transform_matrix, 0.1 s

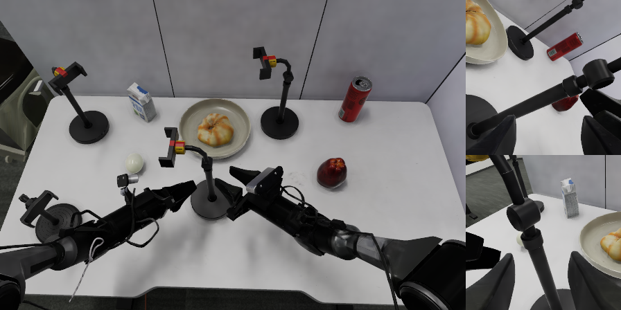R 322 25 185, 60 78 -18, 75 -62 -22, 37. L 303 118 167, 66 -71 -26, -27 -53 80, 47. Camera -9 -4 846, 51 2 -86, 4 -100 -1
right matrix: 0.287 0.750 0.596 0.322 0.002 -0.623 0.783 0.025 0.958 -0.224 -0.181 0.185; gripper: 0.037
left matrix: 0.706 -0.268 0.655 0.303 0.457 -0.535 -0.711 0.118 0.541 0.801 -0.255 0.167; gripper: 0.047

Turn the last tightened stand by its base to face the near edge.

right matrix: 0.389 0.597 0.702 0.310 -0.053 -0.746 0.664 0.022 0.920 -0.295 -0.259 0.153; gripper: 0.032
left matrix: 0.716 -0.368 0.594 0.321 0.313 -0.592 -0.743 0.118 0.625 0.717 -0.309 0.147; gripper: 0.037
